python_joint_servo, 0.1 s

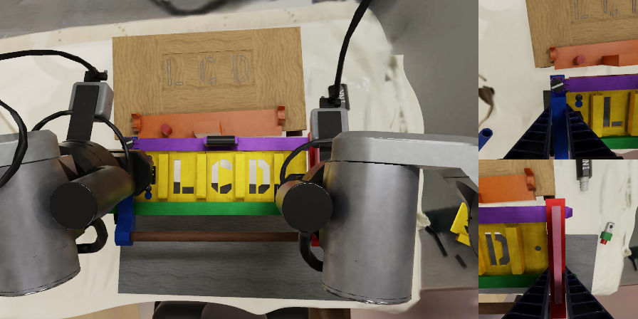R joints -85 -54 80 -118 -77 80 -4, 312 -126 143, 12 -5 -99, 0 -100 5, 21. L joints -81 65 -84 -120 68 66 8, 355 149 130, 25 -5 -97, -2 -100 5, 21. Camera 304 1 749, 10 -3 -100, 0 -100 3
right.servo_j([-1.486, -0.948, 1.391, -2.065, -1.348, 1.401, -0.076])
right.gripper.move(0.021)
left.servo_j([-1.422, 1.133, -1.470, -2.101, 1.183, 1.159, 0.148])
left.gripper.move(0.021)

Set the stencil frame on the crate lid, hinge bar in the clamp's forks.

right.servo_j([-1.503, -0.912, 1.375, -1.906, -1.382, 1.384, -0.198])
right.gripper.move(0.000)
left.servo_j([-1.437, 1.114, -1.459, -1.973, 1.227, 1.138, 0.247])
left.gripper.move(0.000)
